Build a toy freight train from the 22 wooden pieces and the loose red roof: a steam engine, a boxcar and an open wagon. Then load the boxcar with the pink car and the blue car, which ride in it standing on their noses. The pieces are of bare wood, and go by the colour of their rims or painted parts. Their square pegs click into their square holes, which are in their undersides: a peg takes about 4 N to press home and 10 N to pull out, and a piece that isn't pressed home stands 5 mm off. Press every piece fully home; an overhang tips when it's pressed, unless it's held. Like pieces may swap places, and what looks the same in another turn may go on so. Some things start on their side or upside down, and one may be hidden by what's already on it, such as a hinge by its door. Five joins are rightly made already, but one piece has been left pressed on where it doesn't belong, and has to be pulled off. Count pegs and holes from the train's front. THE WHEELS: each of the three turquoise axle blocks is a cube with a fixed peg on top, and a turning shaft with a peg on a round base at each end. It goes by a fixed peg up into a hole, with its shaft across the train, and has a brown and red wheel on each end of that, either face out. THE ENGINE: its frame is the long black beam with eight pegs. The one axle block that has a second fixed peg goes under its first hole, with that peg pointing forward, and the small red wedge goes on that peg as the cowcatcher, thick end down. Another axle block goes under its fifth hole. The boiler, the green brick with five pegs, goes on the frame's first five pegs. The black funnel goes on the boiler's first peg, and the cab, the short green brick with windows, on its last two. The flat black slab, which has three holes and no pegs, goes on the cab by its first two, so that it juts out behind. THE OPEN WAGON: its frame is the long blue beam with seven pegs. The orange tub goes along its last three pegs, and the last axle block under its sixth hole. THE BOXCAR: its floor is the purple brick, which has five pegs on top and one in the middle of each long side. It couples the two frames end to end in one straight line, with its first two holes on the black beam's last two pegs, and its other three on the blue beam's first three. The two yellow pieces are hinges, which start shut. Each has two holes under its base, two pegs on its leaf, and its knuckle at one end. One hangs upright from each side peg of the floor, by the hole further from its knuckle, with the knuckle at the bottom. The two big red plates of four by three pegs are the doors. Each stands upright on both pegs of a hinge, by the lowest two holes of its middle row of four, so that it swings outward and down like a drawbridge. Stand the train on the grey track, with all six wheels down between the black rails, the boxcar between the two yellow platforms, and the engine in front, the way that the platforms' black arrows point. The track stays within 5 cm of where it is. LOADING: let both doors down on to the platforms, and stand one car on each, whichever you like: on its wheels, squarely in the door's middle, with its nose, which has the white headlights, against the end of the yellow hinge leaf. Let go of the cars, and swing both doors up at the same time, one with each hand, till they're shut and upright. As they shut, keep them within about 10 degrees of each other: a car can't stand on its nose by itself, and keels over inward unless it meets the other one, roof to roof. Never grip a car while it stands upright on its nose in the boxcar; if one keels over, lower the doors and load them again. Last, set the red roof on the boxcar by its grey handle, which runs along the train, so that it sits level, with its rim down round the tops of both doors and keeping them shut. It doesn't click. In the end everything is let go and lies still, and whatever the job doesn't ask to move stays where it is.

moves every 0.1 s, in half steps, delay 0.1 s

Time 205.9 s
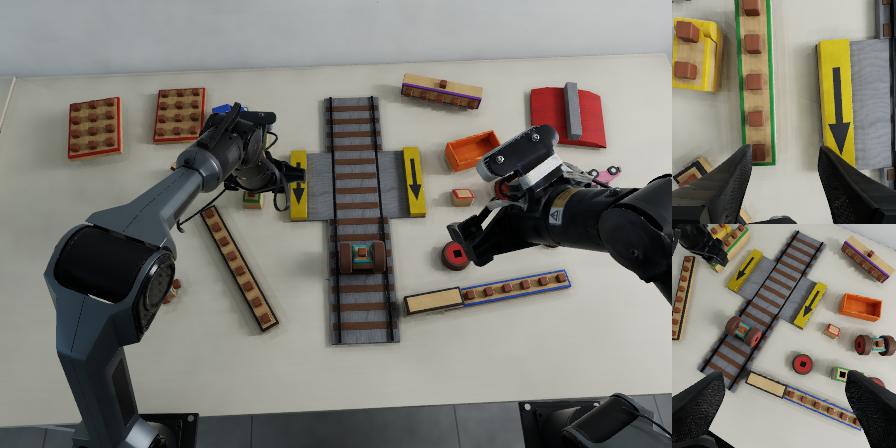C564 R544635322470583547584500554100 L466690363503596526600499492056

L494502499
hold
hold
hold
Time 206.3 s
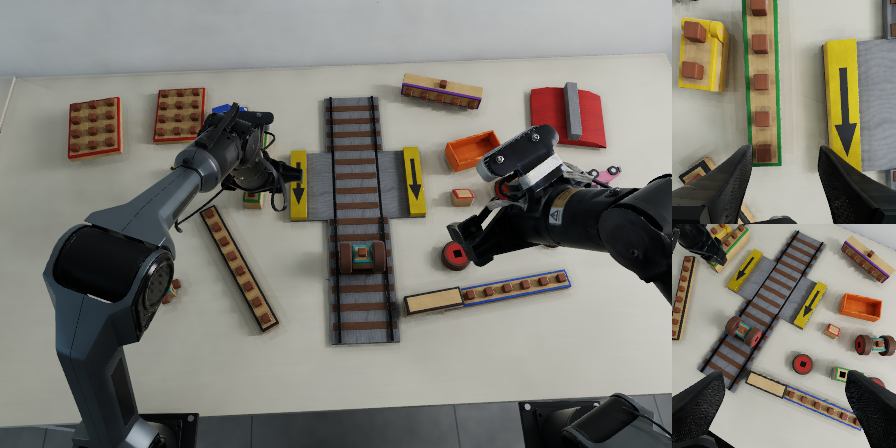C564 R544635322470583547584500554100 L465690364503596526600499492056

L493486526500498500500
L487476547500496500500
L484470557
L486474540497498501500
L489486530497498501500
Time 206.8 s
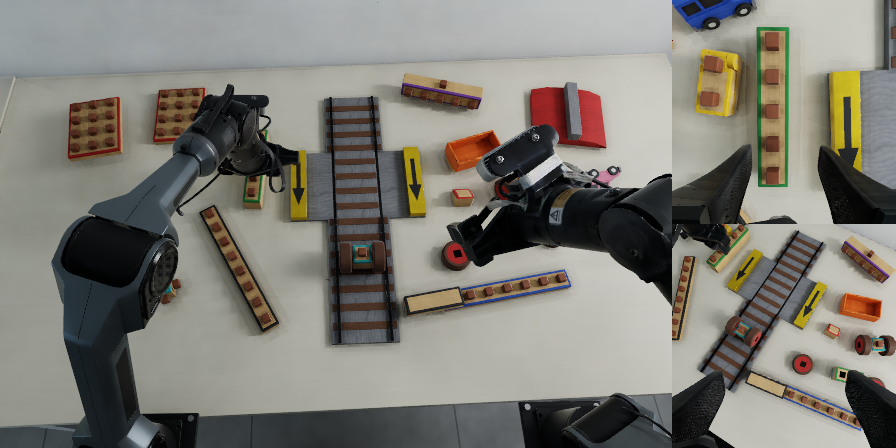C564 R544635322470583547584500554100 L462687372502596527600499495056

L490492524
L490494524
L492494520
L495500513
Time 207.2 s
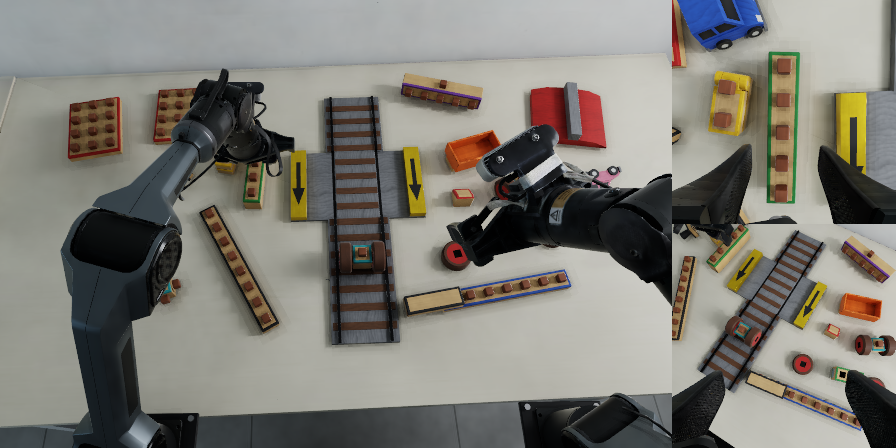C564 R544635322470583547584500554100 L460686376501596527600500497056

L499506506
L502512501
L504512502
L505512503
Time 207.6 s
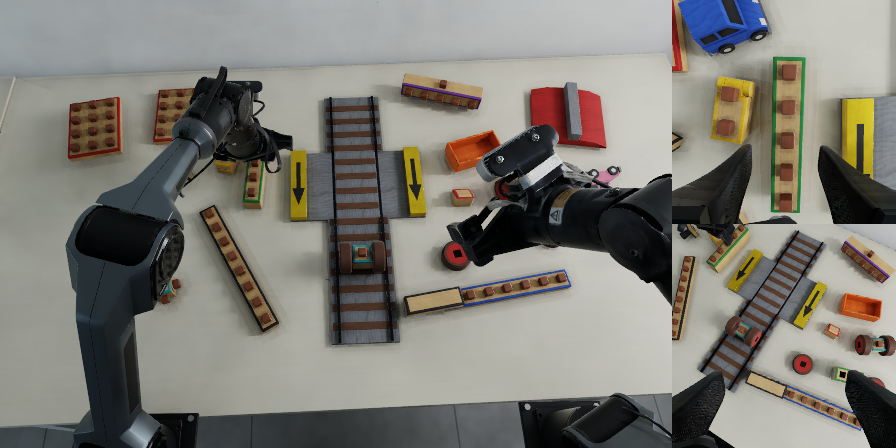C564 R544635322470583547584500554100 L460689377500597526600500497056

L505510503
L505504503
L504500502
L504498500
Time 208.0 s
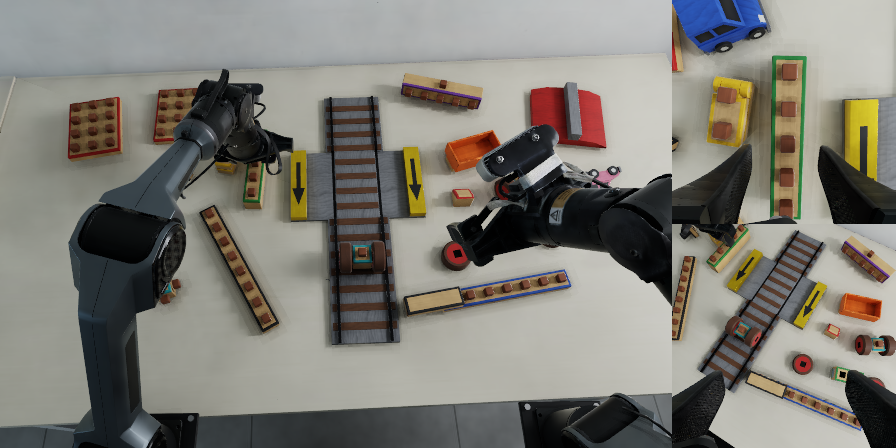C564 R544635322470583547584500554100 L460690377501597526600500497056

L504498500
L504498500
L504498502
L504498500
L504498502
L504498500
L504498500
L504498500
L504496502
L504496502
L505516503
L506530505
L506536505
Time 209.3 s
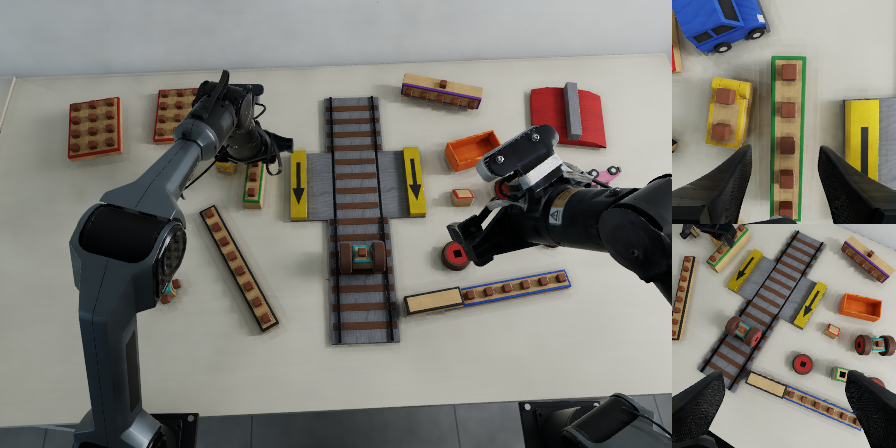C564 R544635322470583547584500554100 L460692378501596526600500496056

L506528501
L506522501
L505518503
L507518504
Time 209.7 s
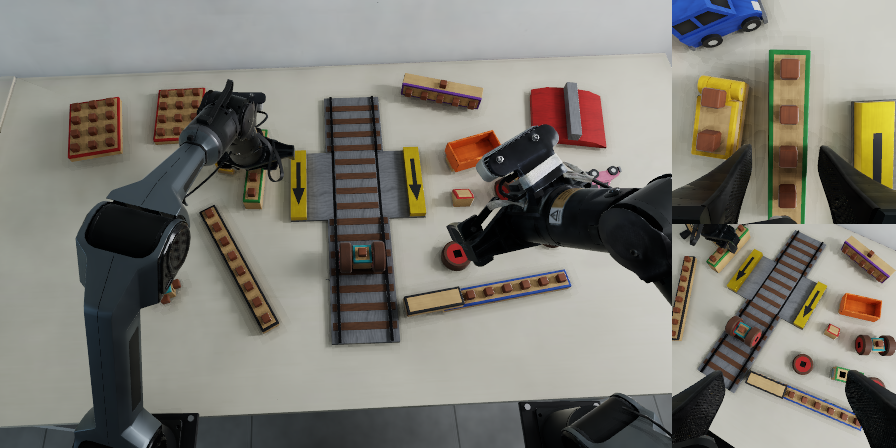C564 R544635322470583547584500554100 L460697378501597526600500496056

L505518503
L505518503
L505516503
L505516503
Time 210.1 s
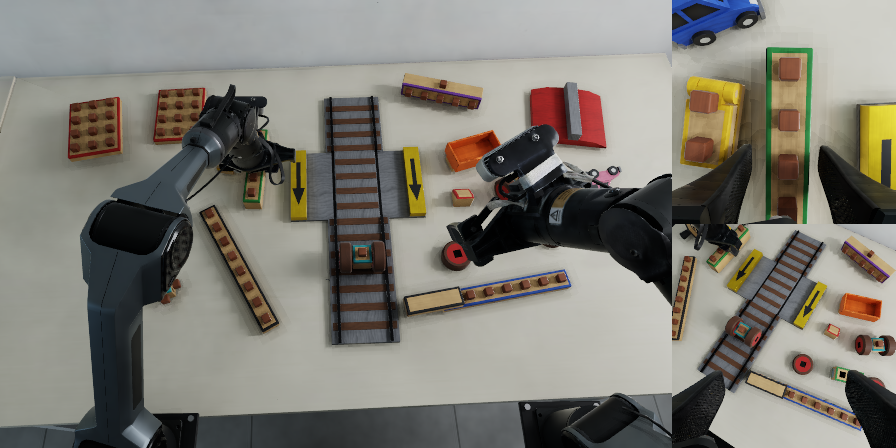C564 R544635322470583547584500554100 L460700378501597526600500496056

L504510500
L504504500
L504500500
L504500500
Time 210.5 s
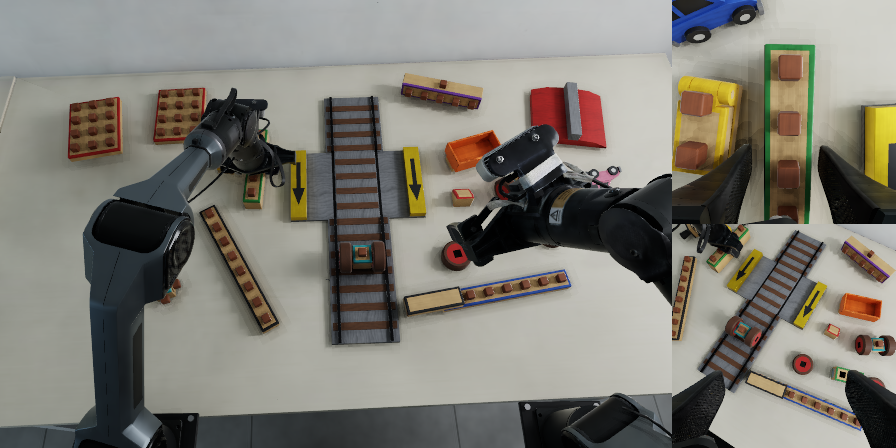C564 R544635322470583547584500554100 L460701379501597526600500496056

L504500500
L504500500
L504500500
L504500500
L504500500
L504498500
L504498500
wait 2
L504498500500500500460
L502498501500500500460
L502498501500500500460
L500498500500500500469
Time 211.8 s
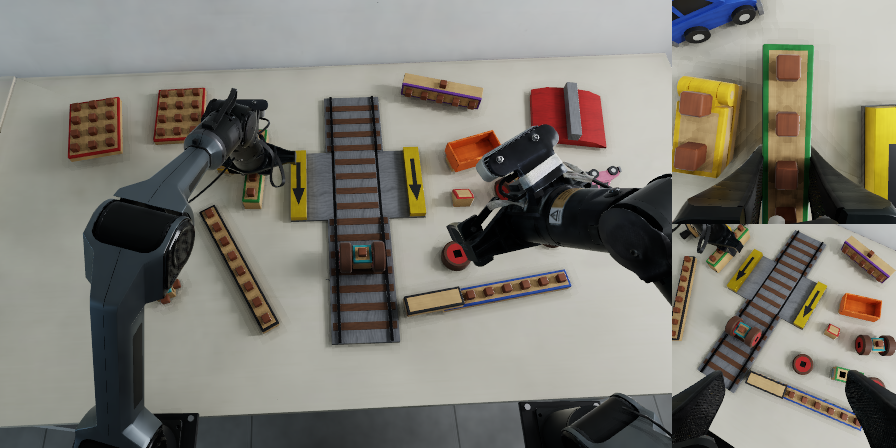C564 R544635322470583547584500554100 L460701379501597526600500496031

L502498501500500500469
L500498500500500500469
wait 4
R483512498497490501500 L504470493500498500490
R468522497496480503500 L506440485500496500490
R455530495495472502500 L507416479500492500490
R451534495495468502500 L511422456500486500490
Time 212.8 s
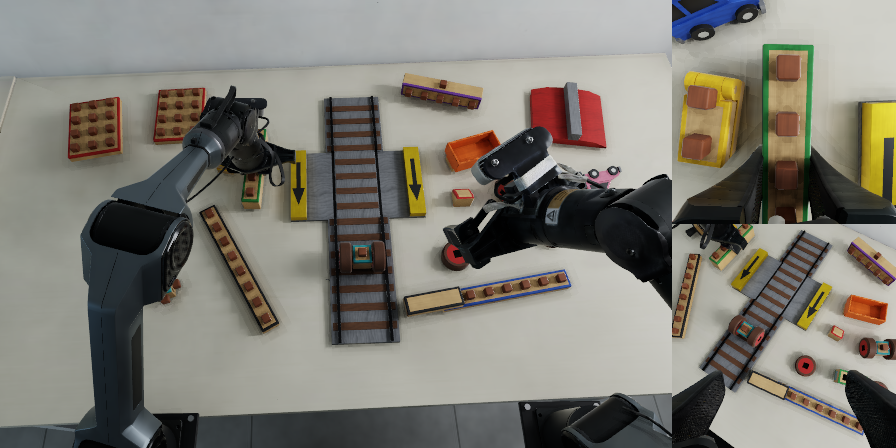C564 R540638321465583543579501562100 L461695376501597525600500499031

R451534495494468503500 L517442437500478500490
R451534495494468503500 L517460419497474501490
R463526497496478503500 L512478437497480501490
R463526497496478503500 L507480438499480502490
